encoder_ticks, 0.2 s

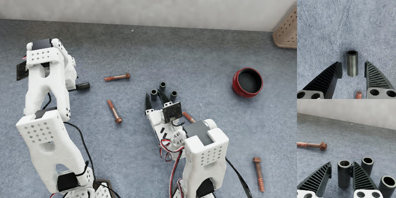R joints -23 28 66 -82 -88, 239 -29 38, 91 36 -22, 37 -93 0, 17. L joints -19 41 -42 88 3, 266 192 43, 5 1 -100, 96 29 6, 26. Camera 42 -2 451, 41 -1 -91, 3 -100 2
1787,2370,2799,1115,1051,17,1835,2516,1570,3046,2086,26

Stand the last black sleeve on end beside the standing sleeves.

1783,2435,2768,1065,1040,0,1834,2532,1615,2986,2086,26
